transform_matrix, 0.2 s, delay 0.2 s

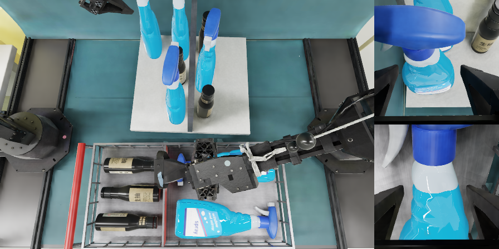R -82 -53 57, 16 -16 -97, 99 4 16, 61. L 306 151 268, 0 -76 -65, -100 3 -3, 63. Camera -140 5 688, 28 1 -96, 0 -100 0
right matrix: -0.014 0.987 0.163 -0.082 0.986 0.041 -0.161 -0.053 -0.165 0.158 -0.973 0.057; gripper: 0.061
left matrix: -0.045 -0.999 -0.004 0.306 -0.651 0.032 -0.758 0.151 0.758 -0.031 -0.652 0.268; gripper: 0.063

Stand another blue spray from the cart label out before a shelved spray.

right matrix: -0.014 0.986 0.166 -0.081 0.986 0.041 -0.160 -0.053 -0.165 0.161 -0.973 0.057; gripper: 0.003
left matrix: -0.045 -0.999 -0.005 0.305 -0.651 0.033 -0.758 0.151 0.757 -0.031 -0.652 0.268; gripper: 0.064
